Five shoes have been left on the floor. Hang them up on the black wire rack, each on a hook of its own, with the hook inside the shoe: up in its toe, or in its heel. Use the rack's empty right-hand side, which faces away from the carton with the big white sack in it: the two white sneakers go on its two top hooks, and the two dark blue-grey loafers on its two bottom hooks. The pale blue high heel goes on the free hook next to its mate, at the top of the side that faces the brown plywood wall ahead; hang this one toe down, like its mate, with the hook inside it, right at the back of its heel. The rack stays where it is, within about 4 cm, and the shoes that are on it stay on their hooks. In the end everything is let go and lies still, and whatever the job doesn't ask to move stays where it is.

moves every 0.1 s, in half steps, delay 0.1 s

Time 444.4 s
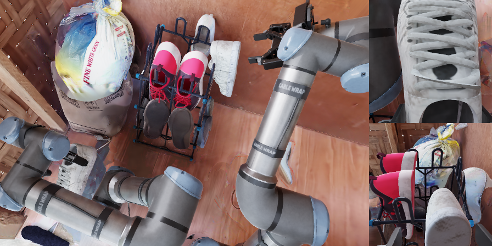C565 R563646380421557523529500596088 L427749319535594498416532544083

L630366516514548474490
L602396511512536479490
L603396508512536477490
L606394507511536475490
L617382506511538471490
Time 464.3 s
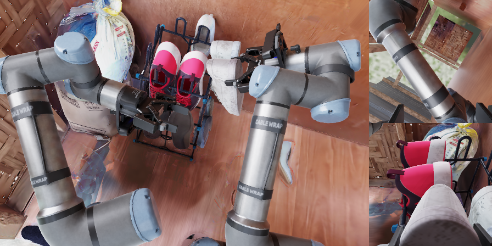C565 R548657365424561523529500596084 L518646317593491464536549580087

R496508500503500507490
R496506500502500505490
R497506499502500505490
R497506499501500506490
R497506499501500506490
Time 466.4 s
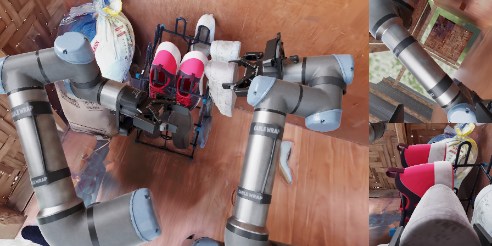C565 R547660366418552525529500596084 L518646317593491464536549580087

hold
hold
hold
hold
hold
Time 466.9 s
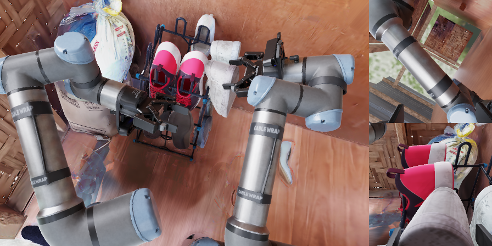C565 R547660365418552525529500596088 L518646317593491464536549580087

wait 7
R512492497
R524480494
R534470489
R542460486
R545456484
R545454484
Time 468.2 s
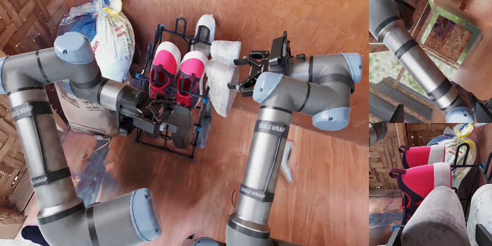C565 R550657364418552525529500596088 L518646317593491464536549580087

R545452478
R542448472
R535442460
R529436447
R520450456
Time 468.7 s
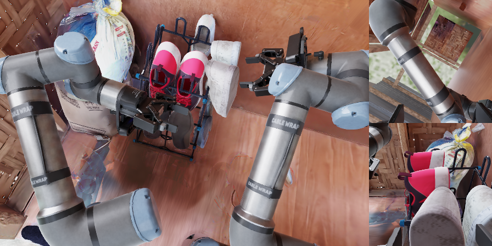C565 R557650361418552525529500596088 L518646317593491464536549580087

R512464468
R506480480
R502488490
R500494496
R499496498
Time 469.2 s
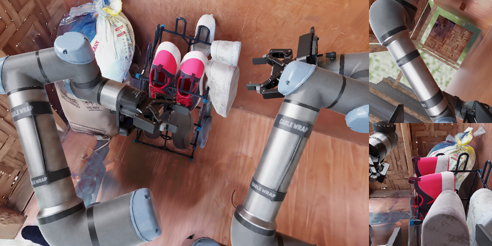C565 R559645356418552525529500596088 L518646317593491464536549580087

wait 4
R503508503497500499500
R512530508491504495500
R527564516484508490500
R545606528472514482500
R567650536462520475500
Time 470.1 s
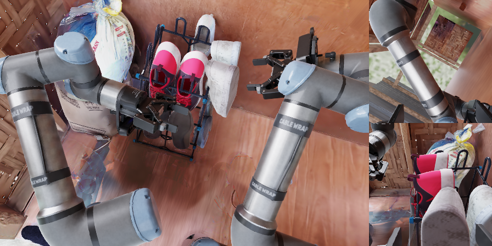C565 R560647357419554524530502595088 L518646317593491464536549580087

R588692544453528469500
R608730545445538461500
R590686534455532468500
R604710532450538463500
R622730526448546458500
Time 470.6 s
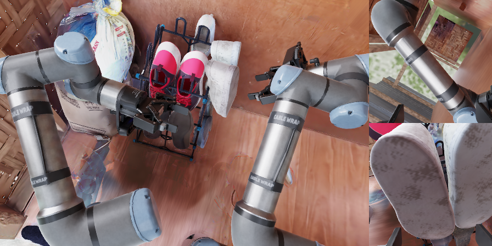C565 R573674363432571520545518588088 L518646317593491464536549580087

R601688520458538466500
R623716515455548459500
R641736506452556452500
R615692503462546460500
R635714494461556452500
